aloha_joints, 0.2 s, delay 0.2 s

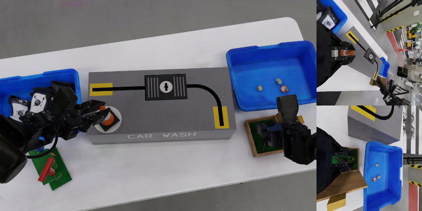R joints 93 -109 -49 -111 -107 4 -34, 420 -337 47, 50 0 -87, 0 -100 1, 20. L joints 66 120 36 -103 78 -2 -16, 504 173 208, 39 -66 -64, -86 -51 -1, 19. Camera 139 71 1118, 36 -6 -93, -16 -99 0
[1.158, 2.095, 0.634, -1.799, 1.353, -0.030, -0.286, 0.18, 1.625, -1.895, -0.856, -1.931, -1.865, 0.064, -0.594, 0.20]

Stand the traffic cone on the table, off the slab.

[1.158, 2.095, 0.634, -1.799, 1.353, -0.030, -0.286, 0.00, 1.656, -1.924, -0.851, -1.898, -1.858, 0.026, -0.577, 0.00]
